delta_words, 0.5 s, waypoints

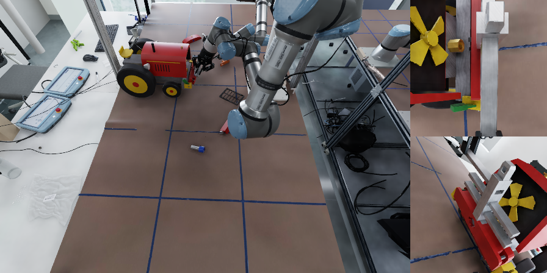R 40 854 1228, -83 34 -43, -54 -67 51, 30. L -43 790 989, -39 92 5, 91 40 -10, 18. Camera 1009, 0 83 56, 100 0 0

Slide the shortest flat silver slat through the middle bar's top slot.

R right 0 tipaway 0 close 1 L right 1 away 6 tipaway 0 close 18
